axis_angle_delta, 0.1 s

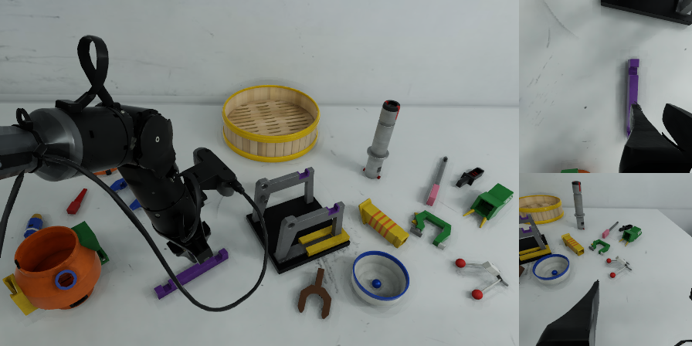R 172 -321 139, 93 -11 -35, -9 -99 5, 100. L 339 109 77, 11 -16 -98, -80 -59 1, 29. Camera 14 19 515, 74 -1 -67, 0 -100 1

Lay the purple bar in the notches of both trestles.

left position: -0.6 1.0 -0.3; rotation: 0.88 0.34 0.34 1.4; gripper: 2.8
